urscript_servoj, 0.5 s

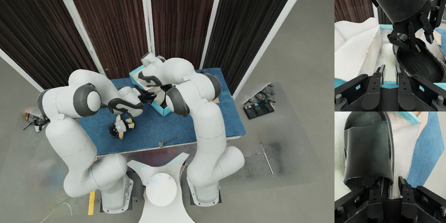R joints 19 36 3 -97 -21 101 24, 531 -120 106, -33 -48 -81, -50 -64 58, 31. L joints 21 26 -35 -134 -127 145 125, 541 17 104, 53 -71 -46, -80 -60 -1, 20. Camera -137 -40 1133, 47 -3 -88, -7 -100 -1
servoj([0.3394, 0.6261, 0.0499, -1.6882, -0.3617, 1.7561, 0.4217]) # right
rq_move(163) # right
servoj([0.3659, 0.4568, -0.6077, -2.3328, -2.2217, 2.5287, 2.1752]) # left
rq_move(194) # left

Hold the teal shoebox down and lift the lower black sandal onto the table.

servoj([0.3338, 0.6191, 0.0468, -1.7214, -0.3691, 1.7882, 0.4275]) # right
rq_move(255) # right
servoj([0.3634, 0.4643, -0.6044, -2.3306, -2.2210, 2.5342, 2.1773]) # left
